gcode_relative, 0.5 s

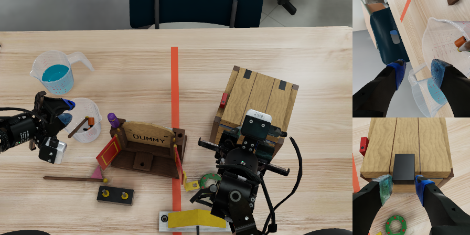R 284 -142 187, 77 -28 -57, -35 -94 -1, 26. L 362 231 133, 59 -64 -50, -35 35 -87, 31. Camera 1 2 865, 43 0 -90, 0 -100 0

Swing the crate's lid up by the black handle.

T1 G91 G1 X44.7 Y-16.1 Z70.6 A-1.8 B-5.1 C0.0 S21.8
T2 G91 G1 X0.0 Y0.0 Z0.0 A0.0 B0.0 C0.0 S31.9
